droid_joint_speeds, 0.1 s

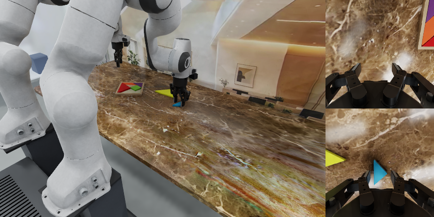R joints -19 30 20 -121 -20 148 -16, 572 -201 26, -1 0 -100, -24 -97 0, 47. L joints 6 35 7 -98 -5 133 24, 659 360 87, -1 0 -100, -81 -59 1, 70. Camera -206 -698 578, 66 52 -54, 62 -79 0

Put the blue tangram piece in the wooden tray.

[-0.01, 0.01, 0.00, 0.00, 0.01, 0.01, 0.00, 0.92, 0.00, 0.00, 0.00, 0.00, 0.00, 0.00, 0.00, 0.18]
